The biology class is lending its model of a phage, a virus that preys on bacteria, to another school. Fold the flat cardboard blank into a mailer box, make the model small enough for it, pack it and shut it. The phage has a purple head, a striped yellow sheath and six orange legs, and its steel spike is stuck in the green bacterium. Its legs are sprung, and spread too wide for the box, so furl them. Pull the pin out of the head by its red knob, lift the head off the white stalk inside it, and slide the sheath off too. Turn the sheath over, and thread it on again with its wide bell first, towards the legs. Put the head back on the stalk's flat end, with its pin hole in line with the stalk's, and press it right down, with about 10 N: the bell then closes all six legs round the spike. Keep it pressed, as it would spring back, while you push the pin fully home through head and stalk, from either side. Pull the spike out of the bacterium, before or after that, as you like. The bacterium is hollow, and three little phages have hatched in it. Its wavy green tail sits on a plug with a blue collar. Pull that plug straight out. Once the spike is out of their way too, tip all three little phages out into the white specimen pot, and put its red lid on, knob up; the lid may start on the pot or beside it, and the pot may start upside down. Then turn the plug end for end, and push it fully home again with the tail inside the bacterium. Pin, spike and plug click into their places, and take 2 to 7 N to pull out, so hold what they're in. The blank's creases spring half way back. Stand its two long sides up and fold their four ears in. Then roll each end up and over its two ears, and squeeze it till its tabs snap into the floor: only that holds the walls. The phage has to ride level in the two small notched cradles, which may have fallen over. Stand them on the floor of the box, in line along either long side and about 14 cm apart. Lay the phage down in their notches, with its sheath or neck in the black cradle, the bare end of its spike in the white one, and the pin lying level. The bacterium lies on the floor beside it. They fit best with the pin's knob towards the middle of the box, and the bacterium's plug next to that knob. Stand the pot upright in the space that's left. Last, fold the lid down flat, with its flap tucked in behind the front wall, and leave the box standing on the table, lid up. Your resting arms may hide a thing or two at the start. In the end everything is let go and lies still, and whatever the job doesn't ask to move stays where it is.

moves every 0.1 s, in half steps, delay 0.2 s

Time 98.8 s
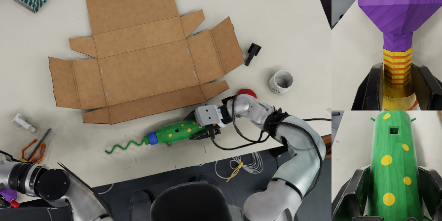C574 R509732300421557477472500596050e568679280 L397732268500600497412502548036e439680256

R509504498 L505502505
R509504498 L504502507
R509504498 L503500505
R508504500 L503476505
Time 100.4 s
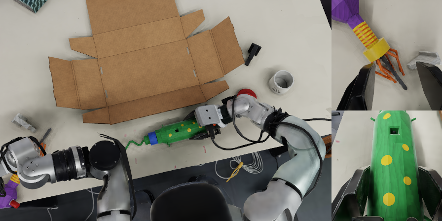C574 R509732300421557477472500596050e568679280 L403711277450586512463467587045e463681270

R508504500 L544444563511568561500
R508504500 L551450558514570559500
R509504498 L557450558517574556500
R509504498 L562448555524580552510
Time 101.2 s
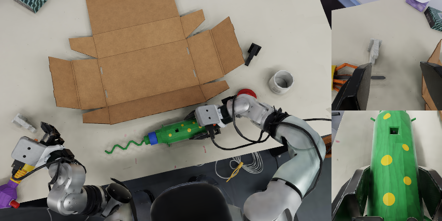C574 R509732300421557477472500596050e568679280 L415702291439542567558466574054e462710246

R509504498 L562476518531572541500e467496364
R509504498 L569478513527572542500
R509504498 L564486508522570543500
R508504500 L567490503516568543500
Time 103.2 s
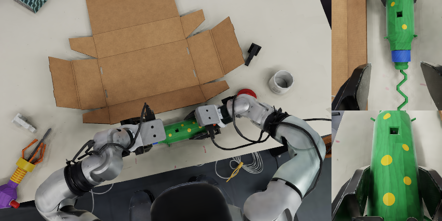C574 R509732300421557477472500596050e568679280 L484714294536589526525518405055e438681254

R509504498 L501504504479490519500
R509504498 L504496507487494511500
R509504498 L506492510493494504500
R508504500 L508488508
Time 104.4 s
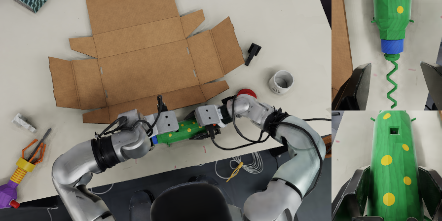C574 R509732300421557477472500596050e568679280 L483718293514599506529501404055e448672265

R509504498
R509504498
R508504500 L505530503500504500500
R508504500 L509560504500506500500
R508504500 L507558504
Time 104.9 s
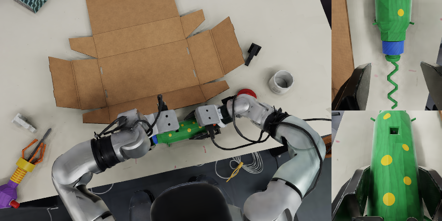C574 R509732300421557477472500596050e568679280 L484718293515599506528502404055e448673265

R509504498 L502548507
R509504498 L504546507
R509504498 L505542503
R508504500 L501530504
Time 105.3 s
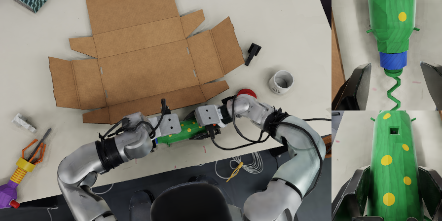C574 R509732300421557477472500596050e568679280 L485727294516599505526501403055e449678265

R508504500 L500516502502502500460
R508504500 L500510500500502500460
R509504498 L500506500500502500460
R509504498 L498506500500500502467
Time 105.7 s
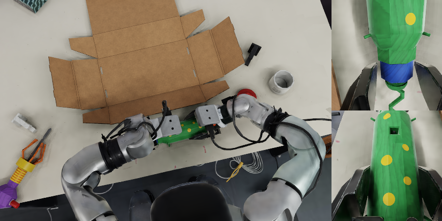C574 R509732300421557477472500596050e568679280 L486731294516599505526501404038e450681265

R508504500 L498504500500500502467
R508504500 L498504500500500502467
R509504498 L492504498
R509504498 L487504495
R509504498 L481502493
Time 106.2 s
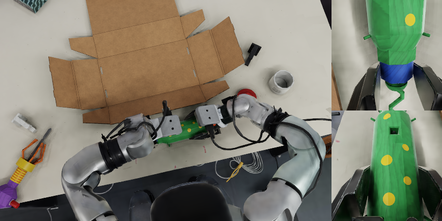C574 R509732300421557477472500596050e568679280 L486731294516599505526501403034e450681265

R509504498 L477502492
R508504500 L465502491
R506504500 L469502490
R504502499 L481500493
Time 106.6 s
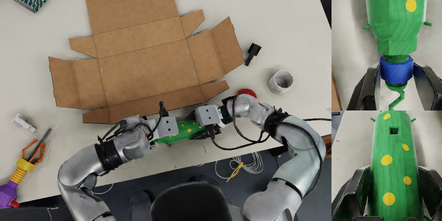C574 R509732300421558477472500596050e568679280 L483732294516599505526501403034e448681263

R504502499 L487500493
R504502499 L487500493
L484500492
L487500493
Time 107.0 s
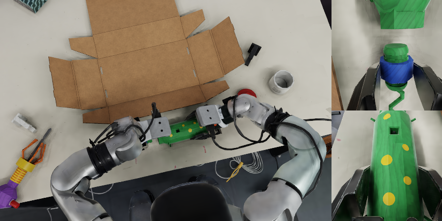C574 R509732300422558477472500596050e568679280 L478732293515599506527502404034e444681261

L485500492
L485500492
L489500493
L495500495
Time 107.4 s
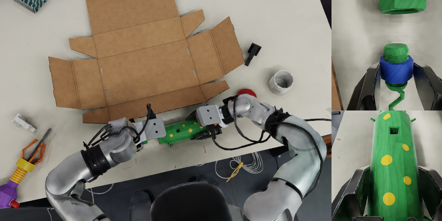C574 R510732300422558477472500596050e568679280 L475732292515599506527502404034e442680259

L501500496
hold
Le498490500
Le498490500
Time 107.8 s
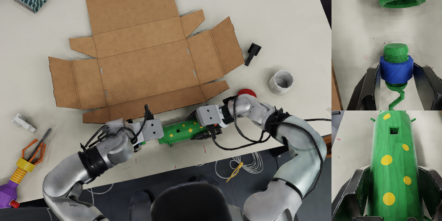C574 R510732300422558477472500596050e568679280 L474732292515599506526502404034e441680258

L503498495
hold
hold
hold
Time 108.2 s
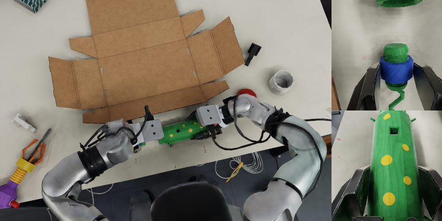C574 R510732300422558477472500596050e568679280 L474732291515599505526501403034e441679258

hold
hold
hold
hold
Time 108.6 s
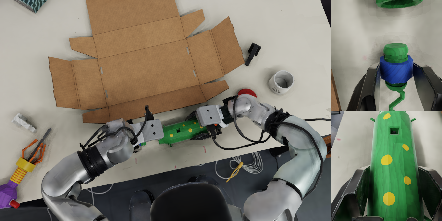C574 R510732300422558477472500596050e568679280 L475732291516599505526501403034e441678258

hold
R502470500501506502490 L498470501500498494490
R504438501505510505490 L497440505499494489490
R539430508510526519490 L495424513496480466490
R553430511514536534490 L497426520493468447490
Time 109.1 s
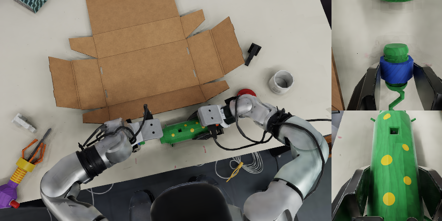C574 R512731300423560479475502597050e570677279 L474729292516598506527501404034e440677257

R579448520513540536490 L495432528493460432490
R583454523511536532490 L496434532495458429490
R593464530508536525490 L494442532494458428490
R605468535507540520490 L492442533495458429490
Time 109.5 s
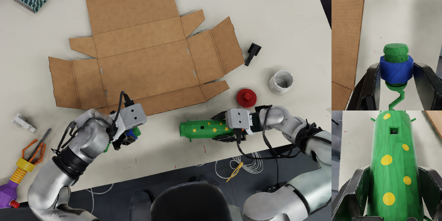C574 R528726299416554498498500600050e580671270 L472717295543590508544487411034e436675253

R609468536507546514490 L487446534495458429490
R615468535506550510490 L485452533495456429490
R617464534505556505490 L485458535495456429490
R619464534505562503490e513480466 L485462535495456429490
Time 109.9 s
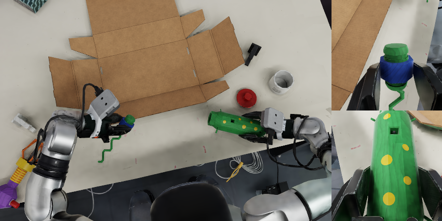C574 R547724302414548519523503597050e584670263 L469710300572567520556463426034e434679248

R603464532506558500490e510474469 L485468533495458429490
R577460536511548499490 L481472534495456429490
R553458536513536499490 L481482534495456429490
R543470525509530498490 L477484533497456429490
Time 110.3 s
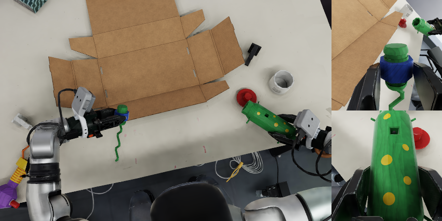C574 R568722303426551545555506583050e586666258 L467706305585536539553437443034e434685245

R532478519506522500490 L475490533497456429490
R525482515507518498490 L475494533497456429490
R515486512507510498490 L478498530497462439490
R510488511507506498490 L478502523498468452490
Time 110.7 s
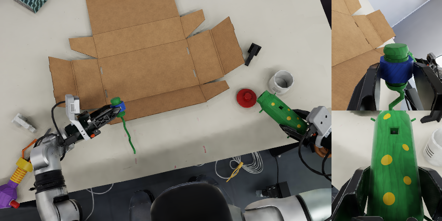C574 R574719306435551556568505574050e586663257 L464706310580504560535416458034e438695242

R506490510508502500490 L483502516499476465490
R506490510508502500490 L485502511499482473490
R506488510508502500490 L490502506499488479490
R504490507506502500490 L493502504500490485490e515516498
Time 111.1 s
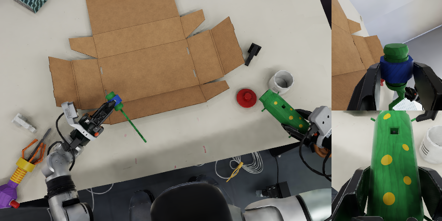C574 R575718306437551558570504571050e586662256 L461707314566485574519408465034e442701240

R502492507 L498502501501494490490
R503496505
R501496502 L501504496
R501496502 L503504495
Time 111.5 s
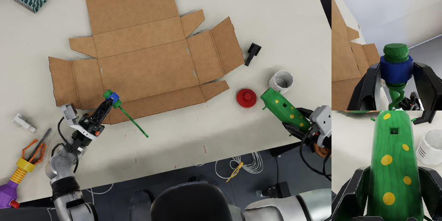C574 R576718307437550560570503571050e586662256 L460707316560480578513407466034e444704240

L505504495
L505502497
L504498499
hold
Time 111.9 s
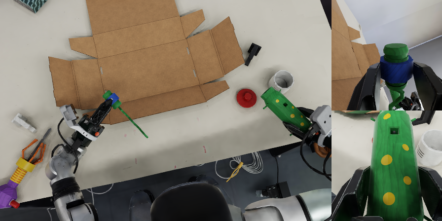C574 R576717307437550560570502571050e586662256 L460708315560481578513407467034e444704240

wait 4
R534500521518502480490
R568498540533504459490
R594496553545502443490
R596496553546502441490
R575492546529494441490
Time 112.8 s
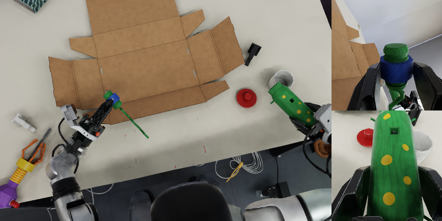C574 R583717312446550568571485569050e586665257 L460708315560480578513407466034e444704240

R559478542516488438490
R536478528497482446490
R526490513485484453490
R515494506477484459490
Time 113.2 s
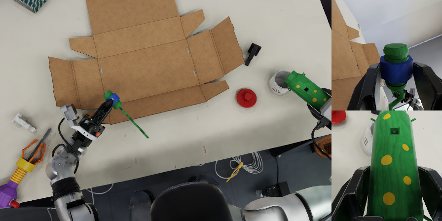C574 R594714321459553574557451566050e585671259 L460708315560480578513407466034e444704240

R517490506478484457490
R515494506477484459490
R519494505478484457490
R516494504481486460490
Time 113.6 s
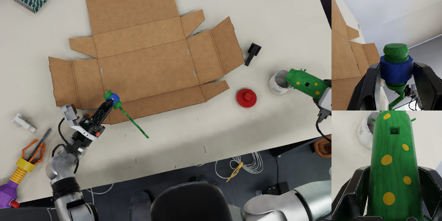C574 R595711324465568564536446576050e584668263 L460708315560480578513407466034e444704240

R511494507487486464490
R501500504486486467490
R498496510489486468490
R498494510489484468490
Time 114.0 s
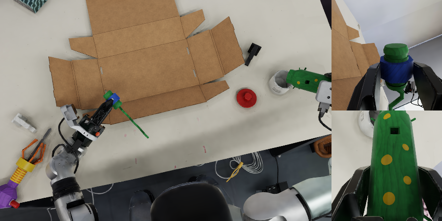C574 R596708327475579555515447583050e582664266 L460708315560480578513407466034e444704240

R499496510488484468490
R499494510489484468490
R497494512489484468490
R495494511489484468490
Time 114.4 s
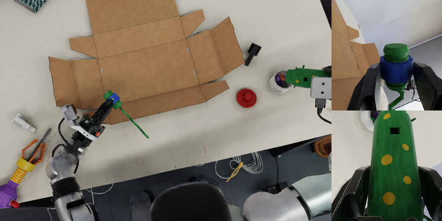C574 R595705329484585549497449586050e580661268 L460708315560480578513407466034e444704240

R492494515489484468490
R484496514490480465490
R475498516491476463490
R473496516491474461490e497496503
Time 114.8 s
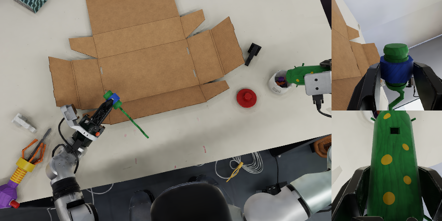C574 R594702331495589544480456587050e579659270 L460708315560480578513407466034e444704240

R473494516494474459490e496500507
R467486523495474462490
R462482527499472463490
R466484527497474462490
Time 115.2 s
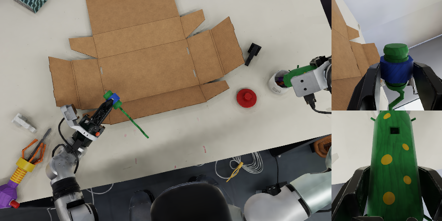C574 R590702333509592539458468585050e578658271 L460708315560480578513407466034e444704240

R467486525498472460490
R475488518499480473490
R489492512502490486490
R492494508503496495490
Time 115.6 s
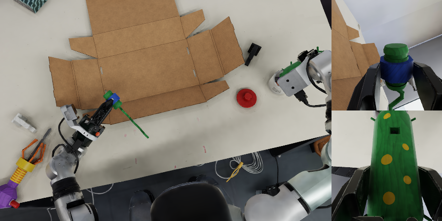C574 R584700336521590539440481578050e576657273 L460708315560480578513407466034e444704240

R491492510
R493492511
R495492511
R512494501505514520490
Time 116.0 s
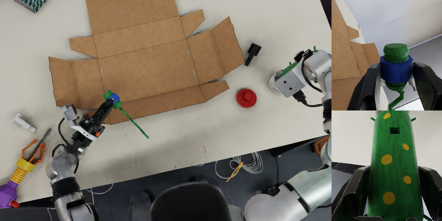C574 R584700336524589539438483576050e576657273 L460708315560480578513407466034e444704240

R525498490508528541490
R536500480510538558490
R538498479511540561490
R532498481513538561490
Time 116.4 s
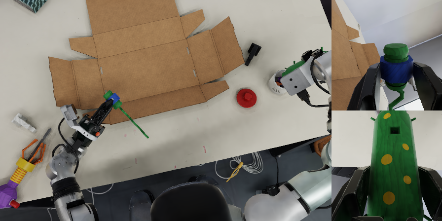C574 R588700335517591539449475582050e577657272 L460708315560480578513407466034e444704240

R528500480517538562490
R522502477519536563490
R516500477523536564490
R497488489507544553490
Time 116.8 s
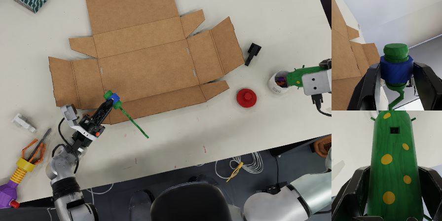C574 R595703330496591541482459589050e579659270 L460708315560480578513407466034e444704240

R484474498487552544490
R456476495469556540490
R446490476460558537490
R420502459456556534490
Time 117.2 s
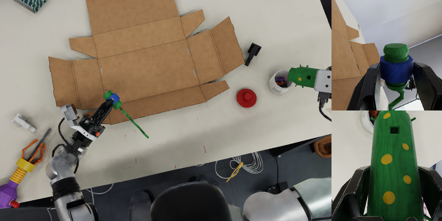C574 R595701327482588545519458589050e581659266 L460708315560480578513407466034e444704240

R400506454455556532490
R406508457463546524490
R421506463471538515490
R443504471481530510490
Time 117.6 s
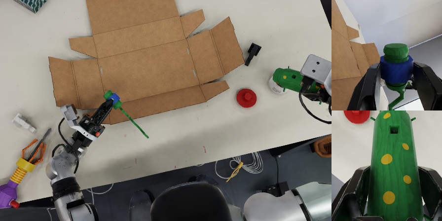C574 R581700321477593530553486583050e581655264 L460708315560480578513407466034e444704240

R454500480485522509490
R466500487490514506490
R473500491493510504490
R483500496497504503490
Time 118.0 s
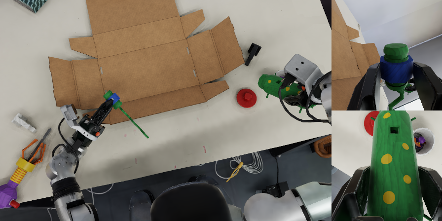C574 R572701317477595523568498573050e581654264 L460708315560480578513407466034e444704240

R486500498
R490498499
R492498500
R494498500
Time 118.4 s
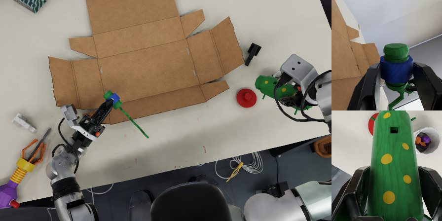C574 R570701316477595522571500571050e581654264 L460708315560480578513407466034e444704240

R496498501
R496500501
hold
hold
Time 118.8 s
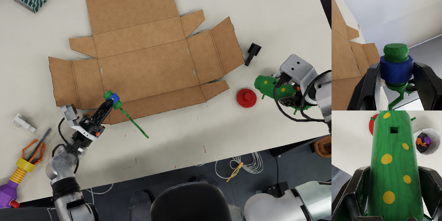C574 R569700316477595522571500571050e581654264 L460708315560480578513407466034e444704240

hold
hold
R454520493512492511490
R411536486525484523490
R373542472530476535490
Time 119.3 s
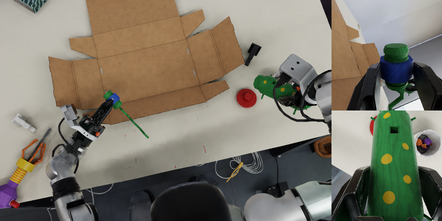C574 R569701316476594524570500571050e581653264 L460708315560480578513407466033e444704240

R359536468534474537490
R365536453534478537490
R372532443532482537490
R380526430531488539490
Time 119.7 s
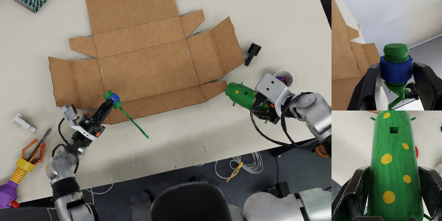C574 R550709311458584534560497580050e583652258 L460708315560480578513407466033e444704240

R384524421531492541490
R393520411534502546490
R395514403535506550490
R418500415531514549490
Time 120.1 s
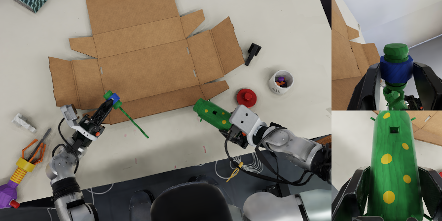C574 R531716300440566546557495582050e583655258 L460708315560480578513407466033e444704240

R440492429526518544490
R461490449520518534490e498596491
R470492457516512527490e497584481
R482490475514508516490
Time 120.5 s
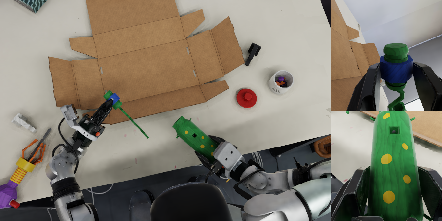C574 R517720286431540560565498576050e584672263 L460708315560480578513407466033e444704240

R480486481513504514490
R490494483504502507490
R494496484
R497496487
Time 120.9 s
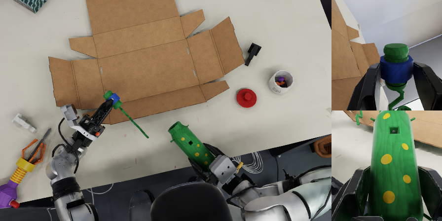C574 R513719283432528568570499571050e583683261 L460708315560480578513407466033e444704240

R495496486
R495496486
R495496486
R495496486
R498498491
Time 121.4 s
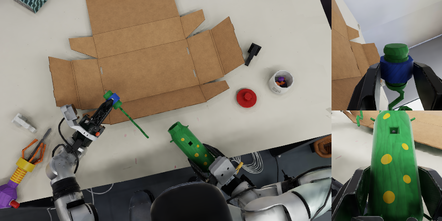C574 R513719282432527568571499571050e583684260 L460708315560480578513407466033e444704240

R499498496
hold
hold
hold
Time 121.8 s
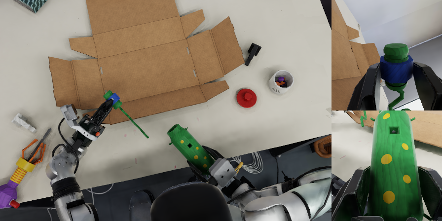C574 R513719281431527567570500571050e583684260 L460708315560480578513407466033e444704240

hold
L518488509
L535474517
L548460523500502498490
L548458523
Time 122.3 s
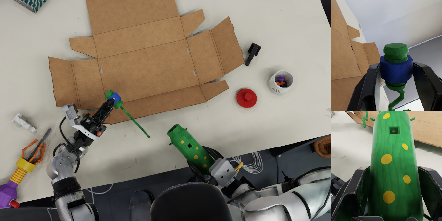C574 R513718281431527567570501571050e583684260 L462707316560481578513407467033e445704240

L552458523
L549456525
L539472508
L529490491
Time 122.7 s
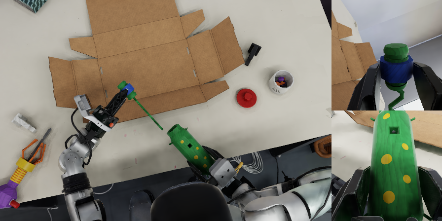C574 R513718281431527567570501571050e583683260 L471701320561481577512406467033e449707242

L526504478
L527508476e528524480
L533510469e533526475
L536516466
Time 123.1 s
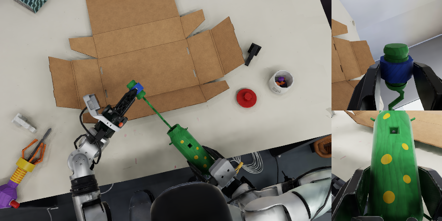C574 R513718281431527567570501571050e583683260 L477700319560480577512406467033e452710240

L539520460
L543518459
L545518460
L542516465
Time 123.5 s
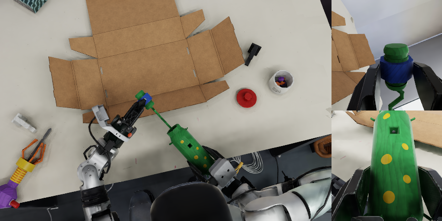C574 R513718281431527567570501571050e583683260 L482703313560480578511406467033e458714234

L537514470
L525508482
L523506483
L522508485
